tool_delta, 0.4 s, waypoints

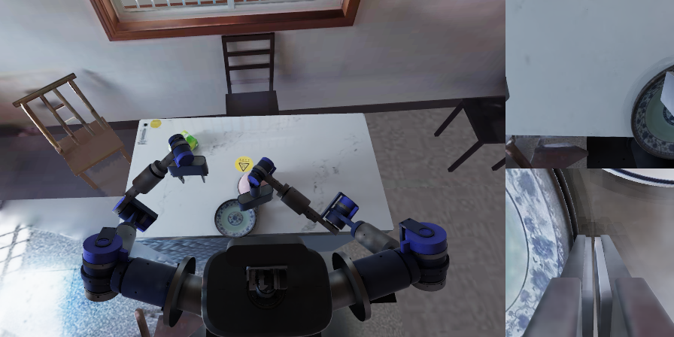R -11 1363 547, 1 100 0, 92 -1 38, 1. L -288 1208 624, 0 100 0, 100 0 3, 85. Camera 1399, -2 87 49, 100 2 0

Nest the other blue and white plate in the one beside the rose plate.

R463608442500500499501 L500500500500500500499
